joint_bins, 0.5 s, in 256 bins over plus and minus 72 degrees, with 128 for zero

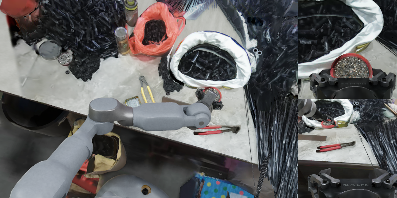R joints -9 -27 -86 136 61 12 10, 297 -337 179, 79 22 -58, 27 -96 0, 101. L joints 13 -81 47 -67 -92 23 -55, 673 -92 82, 70 -12 -71, -17 -98 0, 95. Camera 160 -7 1143, 31 16 -94, 46 -89 0

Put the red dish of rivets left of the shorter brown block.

128 128 128 128 128 128 128 255 130 143 127 112 126 129 127 136
